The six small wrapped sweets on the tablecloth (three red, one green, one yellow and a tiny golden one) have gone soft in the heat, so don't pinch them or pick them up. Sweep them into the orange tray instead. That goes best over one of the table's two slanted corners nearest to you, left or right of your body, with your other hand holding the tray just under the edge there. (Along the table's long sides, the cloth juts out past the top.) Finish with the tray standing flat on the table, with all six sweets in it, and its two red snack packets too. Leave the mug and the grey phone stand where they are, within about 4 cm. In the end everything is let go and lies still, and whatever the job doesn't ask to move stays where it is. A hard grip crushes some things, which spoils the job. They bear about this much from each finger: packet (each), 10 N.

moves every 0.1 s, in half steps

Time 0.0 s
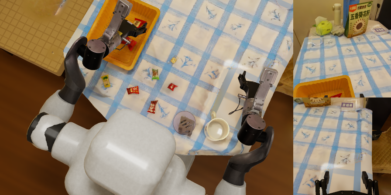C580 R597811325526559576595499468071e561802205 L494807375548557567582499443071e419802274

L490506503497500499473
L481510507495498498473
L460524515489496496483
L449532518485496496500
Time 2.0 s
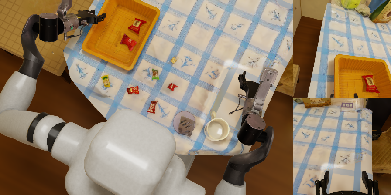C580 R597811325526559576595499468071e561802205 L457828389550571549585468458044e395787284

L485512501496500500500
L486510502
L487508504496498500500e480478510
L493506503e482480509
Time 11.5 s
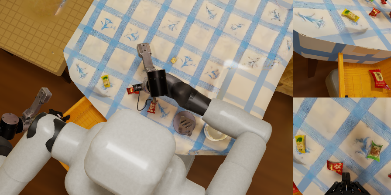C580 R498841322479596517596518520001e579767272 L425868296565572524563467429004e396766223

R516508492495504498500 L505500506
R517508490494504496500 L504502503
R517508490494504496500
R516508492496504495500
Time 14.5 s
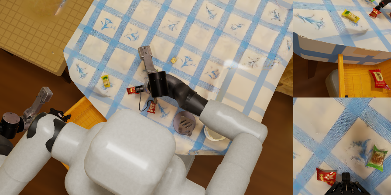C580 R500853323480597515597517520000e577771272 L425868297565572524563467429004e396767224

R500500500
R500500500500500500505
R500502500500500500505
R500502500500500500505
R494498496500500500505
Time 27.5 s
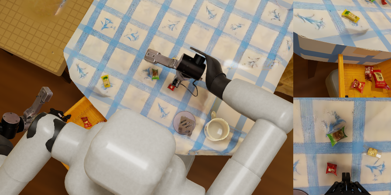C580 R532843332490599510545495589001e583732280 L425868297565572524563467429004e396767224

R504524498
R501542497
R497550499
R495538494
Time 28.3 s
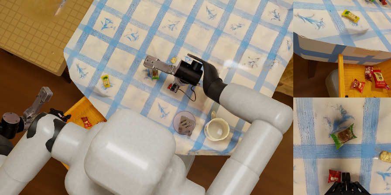C580 R530853328491599510546496589001e584741280 L425868297565572524563467429004e396767224

R473502449493518503500
R474502450493528503500
R475500457495534504500
R473500458496534506500
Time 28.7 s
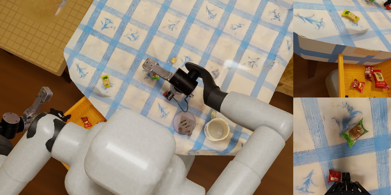C580 R527853320491599508564499577001e587747275 L425868297565572524563467429004e396767224

R471502458495534507500
R468502462495536507500e502520490
R467500465495536504500e499510498
R470498470496532502500
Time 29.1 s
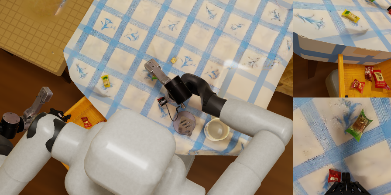C580 R522853313491599508582503557001e589753273 L425868297565572524563467429004e396767224

R463500469496532506500
R462500472496534506500
R462500472495534504500
R452498474495526504500
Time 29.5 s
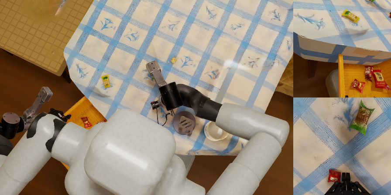C580 R516853308490599508594507535001e587758272 L425868297565572524563467429004e396767224

R441498475496518506500
R433498477499508507500e472538502
R428500475501500506500e468540502
R423500473499500507500
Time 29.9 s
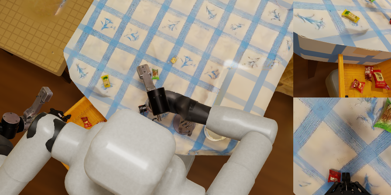C580 R503853304487599508595510529001e582764273 L425868297565572524563467429004e396767224

R423498473499500507500
R426498476
R427498478503498505500
R427498478503498505500
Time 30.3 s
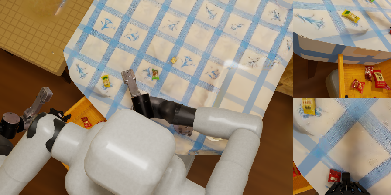C580 R489853299484598509595513529001e573769275 L425868297565572524563467429004e396767224

R430500474500500504500
R428500475501500506500e453534498
R428500475e452534497
R428500475501500506500
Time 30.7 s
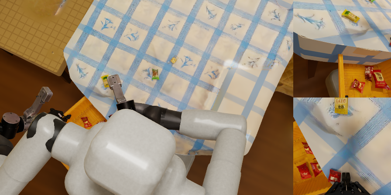C580 R475853295481598510594516529001e564774276 L425868297565572524563467429004e396767224

R434498479502500508500
R456500483
R465496488502500504500
R469492491
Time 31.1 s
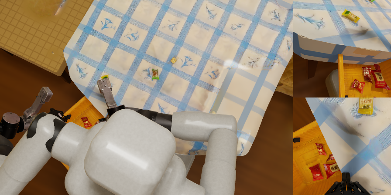C580 R466852292478597512594518529001e559777275 L425868297565572524563467429004e396767224

R478494491502500504500
R494472496504500509500
R504450500505498515500
R502462504505500511500
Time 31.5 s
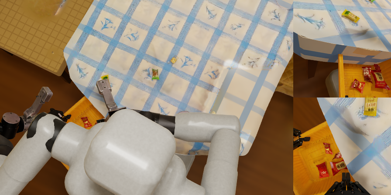C580 R465847292471595514592523530001e561776275 L425868297565572524563467429004e396767224

R502486504
hold
hold
R510492511501494497500
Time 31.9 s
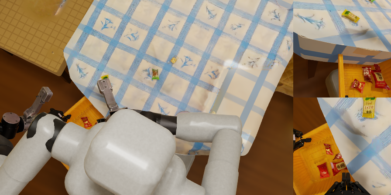C580 R465845292471595514592523531001e562775276 L425868297565572524563467429004e396767224

R522484523501488493500
R536482543504482489500
R544486554506478488500
R548492559506476488500
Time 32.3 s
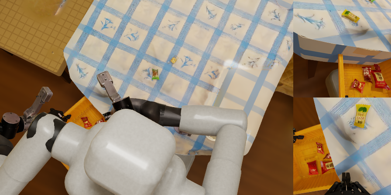C580 R472843300476596512588516545001e565769279 L425868297565572524563467429004e396767224

R548496559505476491500
R549498561507476492500
R552500562508476494500
R550500558508476494500e525486497
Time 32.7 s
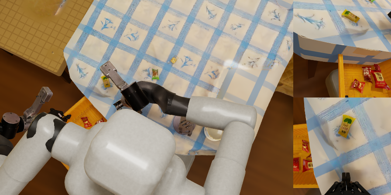C580 R482843311478597513578509562001e569762281 L425868297565572524563467429004e396767224

R552500557508476494500e521486497
R548500553505476496500
R551500555506476495500
R552500557508478494500
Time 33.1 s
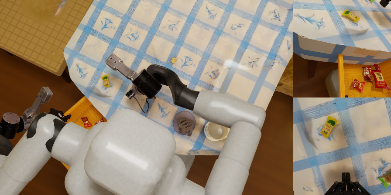C580 R491843322479597514565504576001e573757281 L425868297565572524563467429004e396767224

R553500554505478493500e507436519
R553500554505476493500e501428521
R555496562509474491500
R552498557508476494500
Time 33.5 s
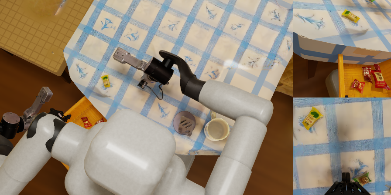C580 R501843333480597514550498587001e573746285 L425868297565572524563467429004e396767224

R548498554508476494500
R534500534506486495500
R525498528505488496500
R524500526503486496500
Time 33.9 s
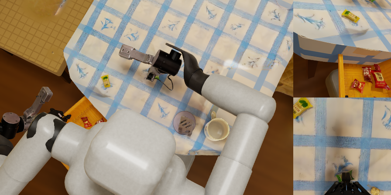C580 R507843340481597515539494592001e572740286 L425868297565572524563467429004e396767224

R526498530505488496500e500500500
R520500524503490496500e504508498
R508502512
R508500512500496500500
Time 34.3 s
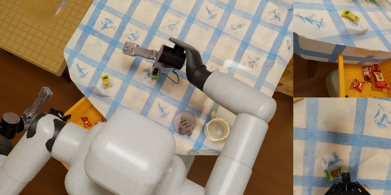C580 R511843344482597515533491594001e572740286 L425868297565572524563467429004e396767224

R507500510502494499500
R511500513502494499500
R510500511502494499500e505508497
R511500513e507512497
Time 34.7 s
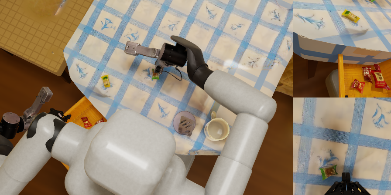C580 R513843347482597516528489595001e572739286 L425868297565572524563467429004e396767224

R506500508500498500500
R504500505
hold
hold
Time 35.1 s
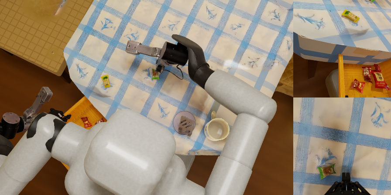C580 R514843347482597516528489596001e572740286 L425868297565572524563467429004e396767224

hold
R499512498
R501524497
R501540497
R499550498
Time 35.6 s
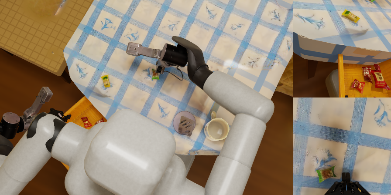C580 R514848348482597516527489596001e572743286 L425868297565572524563467429004e396767224

R497538495e497540495
R496524491e503532492
R491510478496502502500
R491504469496500500500
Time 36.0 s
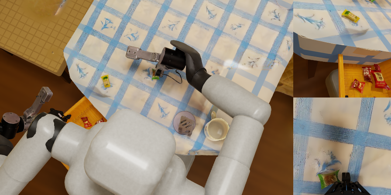C580 R513852345483597515527490596001e572748285 L425868297565572524563467429004e396767224

R487500451491508500500
R485500441489516501500
R480502436489524501500e525544474
R480502436490530503500e525558468
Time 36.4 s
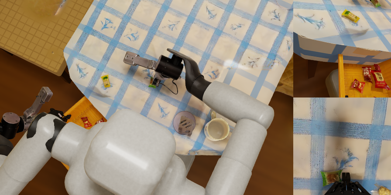C580 R512852334486598512540495591001e575754281 L425868297565572524563467429004e396767224

R470502432489532505500
R470502434490532503500
R465502437491532504500
R461502437493534508500e501554466
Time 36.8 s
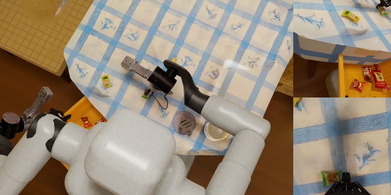C580 R507853322487599509562501579001e577768273 L425868297565572524563467429004e396767224

R461500441493532508500
R462500445494532505500
R453502445493534508500
R449502445494532510500e491510495
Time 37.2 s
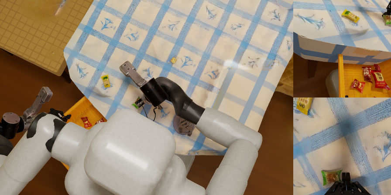C580 R499853311485598509579507561001e575778267 L425868297565572524563467429004e396767224

R448500452493532508500e494490514
R456500459495530503500
R449498463495522504500
R441500460496514506500
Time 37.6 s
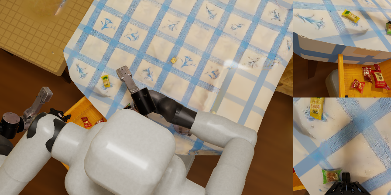C580 R489853304483598509590511543001e572779268 L425868297565572524563467429004e396767224

R436500464498506505500e469502515
R433500463500500504500e467496523
R439498470502498504500
R441498471
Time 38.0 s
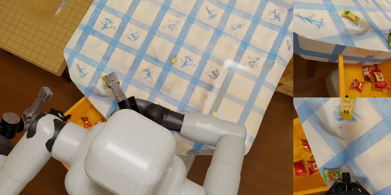C580 R477852298480598510590514542001e565780271 L425868297565572524563467429004e396767224

R439500470502500504500
R442500472503500505500e467504509
R464502480e479494512
R473496486501498502500
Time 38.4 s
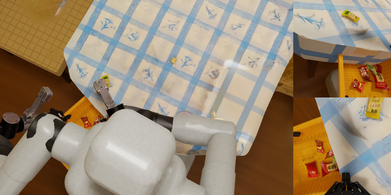C580 R467852293478597511590516542001e559781272 L425868297565572524563467429004e396767224

R474492488502500504500
R481494489
R495474494503498507500
R503450501507498514500e539482503
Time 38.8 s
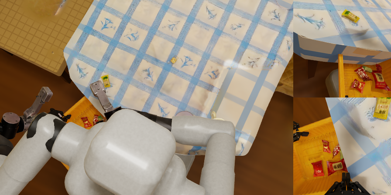C580 R464849292473596513589519542001e559781272 L425868297565572524563467429004e396767224

R504464505505500511500e531484505
R504488505
hold
hold
R511490510499498498500
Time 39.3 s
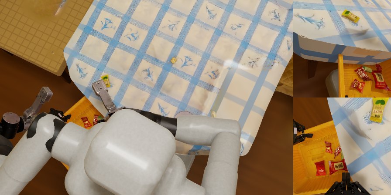C580 R465845292471595514588521543001e562779273 L425868297565572524563467429004e396767224

R523484520499496494500
R536484538500494491500
R544486545499492489500
R552492553502494490500e523452524
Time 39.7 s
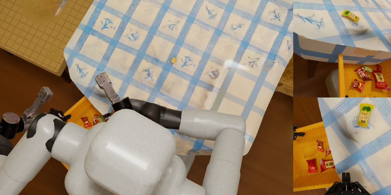C580 R472843299475596512587516547001e565774276 L425868297565572524563467429004e396767224

R553498554502494490500e524454522
R557502554502492490500
R554502552502492495500
R552500553503492496500
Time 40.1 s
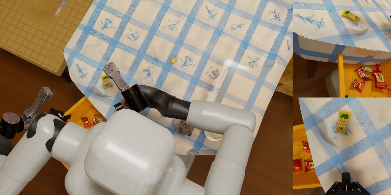C580 R482843309479597512584512553001e570767278 L425868297565572524563467429004e396767224

R552500553505494496500
R552500553505494496500
R554500552503492496500
R554500552502492495500
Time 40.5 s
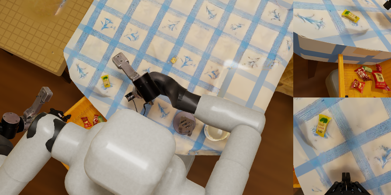C580 R492843318481597512580508559001e574762278 L425868297565572524563467429004e396767224

R554500552502494495500
R554498552503494496500
R554498552505494496500e514456511
R553500550505494496500e510448515
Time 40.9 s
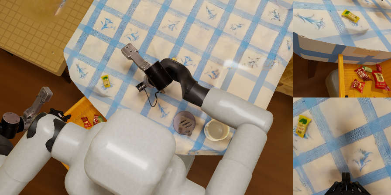C580 R502843328482597513577506564001e577757279 L425868297565572524563467429004e396767224

R559500554504492494500
R556500551502492495500
R555500549502492495500
R555500549504492494500e496454515
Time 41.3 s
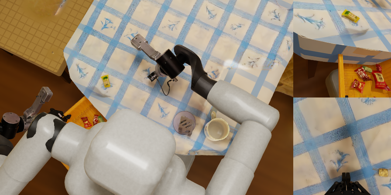C580 R512843338483598514572503569001e578750281 L425868297565572524563467429004e396767224

R555500549504494494500e492452515
R557498553504492494500
R556500551504492494500
R554500552504492494500
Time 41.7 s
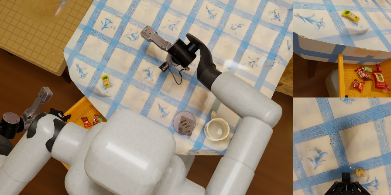C580 R523843348486598515568499574001e576742284 L425868297565572524563467429004e396767224

R549500547502494495500
R533498531
R526500525503496496500
R524500526504494498500
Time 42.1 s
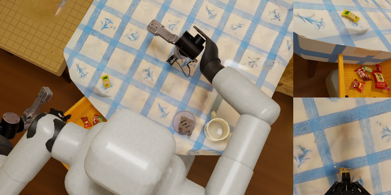C580 R529843354487598516565497576001e574740285 L425868297565572524563467429004e396767224

R528500526
R521500521501498497500
R513500514
R510500511e499512498
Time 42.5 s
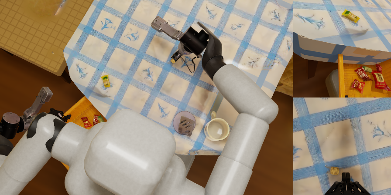C580 R533843358488598516563495577001e573740286 L425868297565572524563467429004e396767224

R512500512502498499500e503514496
R509502509
R510502511500498500500
R510502511
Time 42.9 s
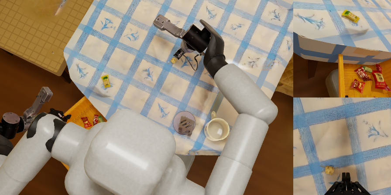C580 R535843360488598516562495578001e573741286 L425868297565572524563467429004e396767224

R509500509
R505500506
Re502508499
Re504508498
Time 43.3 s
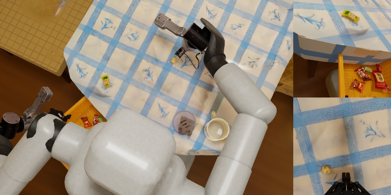C580 R536843361488598517561494579001e572741286 L425868297565572524563467429004e396767224

hold
hold
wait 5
R499512498
R499524498
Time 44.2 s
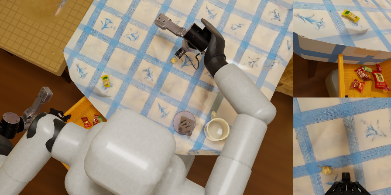C580 R536844361488598516562495578001e572743286 L425868297565572524563467429004e396767224

R499540498
R499550498
R497538495
R495522494
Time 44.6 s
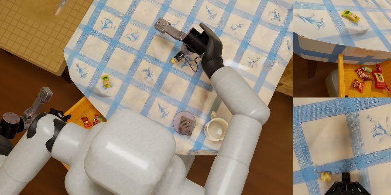C580 R536852360488598516562495578001e570748285 L425868297565572524563467429004e396767224

R485508487e507518492
R478504477497498499500e514518489
R464502457494508505500
R459500447494516505500
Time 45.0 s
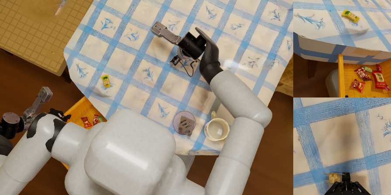C580 R532853354489598515566496575001e573752283 L425868297565572524563467429004e396767224

R454500442492522506500
R452500446490526507500
R446502448493516508500
R441502451496504506500
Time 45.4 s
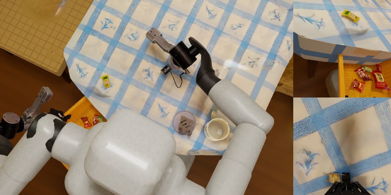C580 R523853344488599511576502565001e576758279 L425868297565572524563467429004e396767224

R441500451495498504500e497508499
R441500451495498504500e493500503
R447500455496496500500
R444498454
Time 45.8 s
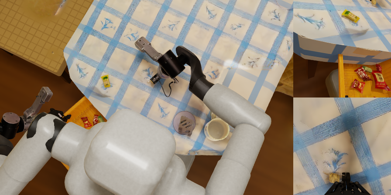C580 R513853334486599508576505565001e575760279 L425868297565572524563467429004e396767224

R439498452
R440500449e485506505
R440500449e484494512
R448500456
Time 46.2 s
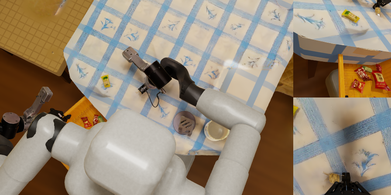C580 R502853325486599507576506565001e573763279 L425868297565572524563467429004e396767224

R445498455
R441500451
R441498451e478498510
R441498451500498504500e478496510
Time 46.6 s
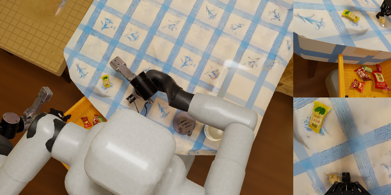C580 R491853316485599507576507565001e569765280 L425868297565572524563467429004e396767224

R447498455
R445500451501498502500
R442500448502498504500
R443500447
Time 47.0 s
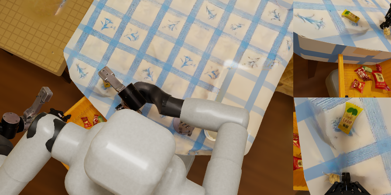C580 R481853307484598509575507565001e564768280 L425868297565572524563467429004e396767224

R443500447
R442500448502498504500e470540483
R444498449503498505500e472544478
R447498450499500507500
